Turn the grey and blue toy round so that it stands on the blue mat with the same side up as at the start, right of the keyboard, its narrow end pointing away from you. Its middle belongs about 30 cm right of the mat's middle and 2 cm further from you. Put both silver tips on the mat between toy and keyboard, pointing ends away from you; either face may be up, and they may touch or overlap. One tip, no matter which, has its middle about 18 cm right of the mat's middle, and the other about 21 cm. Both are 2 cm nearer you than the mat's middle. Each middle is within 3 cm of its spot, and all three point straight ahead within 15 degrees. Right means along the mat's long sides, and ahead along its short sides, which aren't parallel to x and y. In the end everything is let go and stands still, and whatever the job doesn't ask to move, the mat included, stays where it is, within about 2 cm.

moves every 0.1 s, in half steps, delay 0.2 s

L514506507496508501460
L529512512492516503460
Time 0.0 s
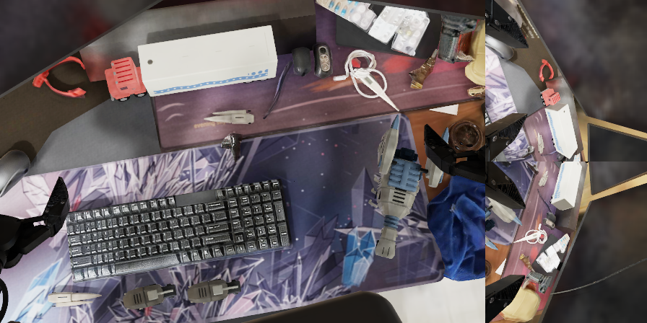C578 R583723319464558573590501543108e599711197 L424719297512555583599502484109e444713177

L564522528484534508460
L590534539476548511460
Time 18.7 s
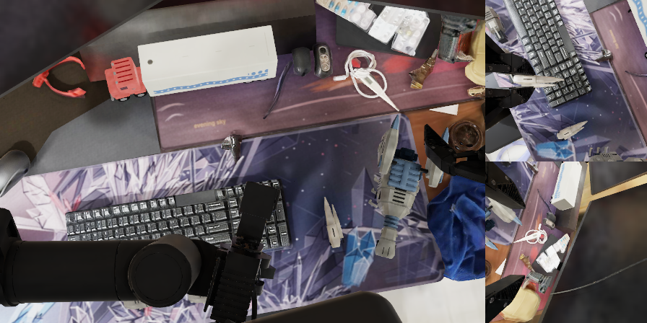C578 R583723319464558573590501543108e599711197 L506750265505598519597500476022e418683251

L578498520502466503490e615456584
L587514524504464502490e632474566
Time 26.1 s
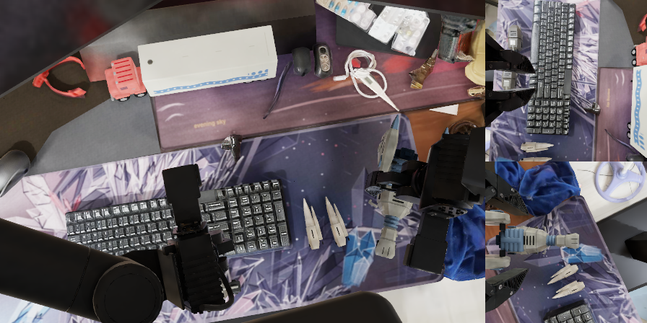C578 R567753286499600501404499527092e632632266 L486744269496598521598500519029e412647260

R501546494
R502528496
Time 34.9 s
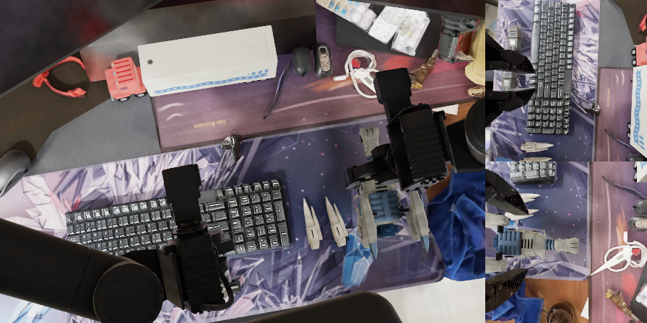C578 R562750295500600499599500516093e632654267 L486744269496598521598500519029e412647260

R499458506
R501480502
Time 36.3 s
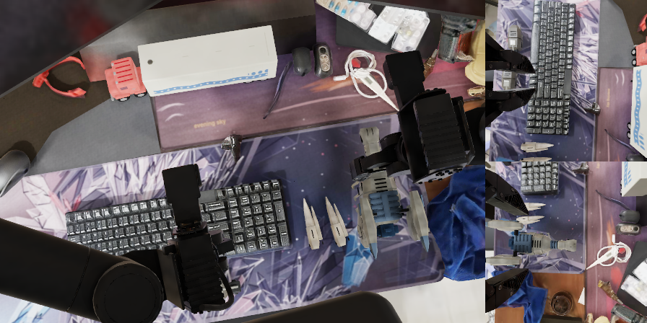C578 R562737295499600500599501516093e634650265 L486744269496598521598500519029e412647260

hold
hold
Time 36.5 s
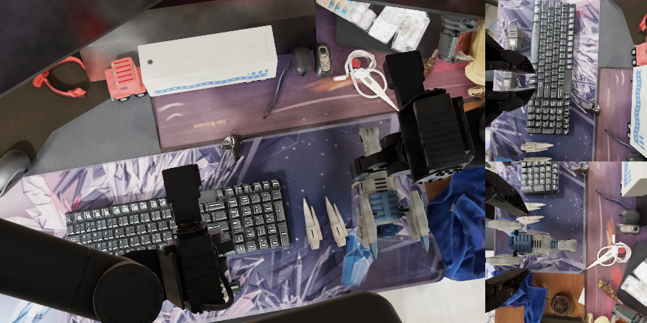C578 R562737295499600500599501516093e634650265 L486744269496598521598500519029e412647260

done
